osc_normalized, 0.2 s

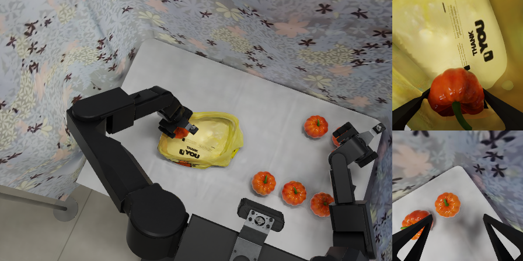R 505 -301 123, 47 -31 -83, -55 -83 0, 99. L 357 305 33, -5 -22 -97, -96 27 -1, 77. Camera 11 110 1297, 27 10 -96, 36 -93 1

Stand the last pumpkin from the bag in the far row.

[0.000, 0.000, 0.000, 0.000, 0.000, 0.000, -1.00, -0.014, -0.076, 0.064, 0.007, -0.001, 0.003, -0.30]
